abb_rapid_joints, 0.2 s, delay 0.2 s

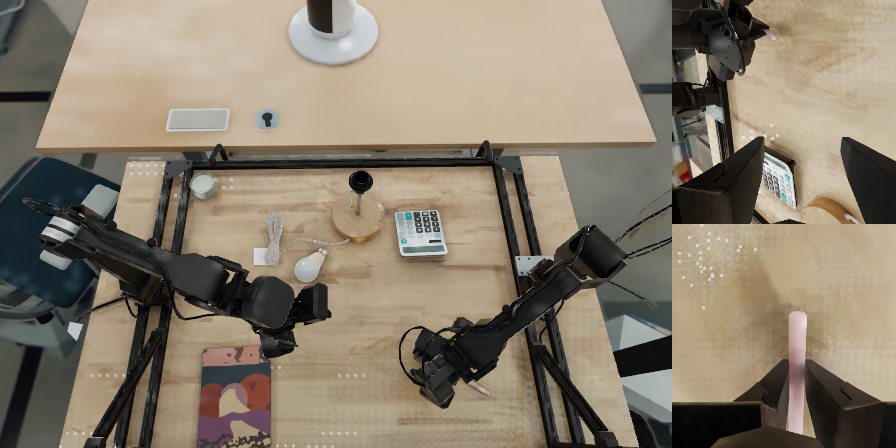R joints 37 104 59 -46 0 68, -176 -221 22, 0 1 -100, 84 -54 -1, 8. L joints -21 87 71 -31 -15 76, -104 57 220, 0 -71 -70, 1 70 -71, 41. Camera -297 18 1031, 43 0 -90, -1 -100 -1
T_ROB_R: MoveAbsJ [37.2,103.5,59.2,-46.4,-0.3,68.5], vmax, fine, tool0;
T_ROB_R: g_MoveTo 7.5;
T_ROB_L: MoveAbsJ [-20.9,86.6,70.8,-31.4,-14.7,75.7], vmax, fine, tool0;
T_ROB_L: g_MoveTo 40.6;

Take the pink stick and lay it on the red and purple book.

T_ROB_R: MoveAbsJ [28.2,92.2,63.7,-50.3,0.6,74.4], vmax, fine, tool0;
T_ROB_R: g_MoveTo 1.4;
T_ROB_L: g_MoveTo 39.8;
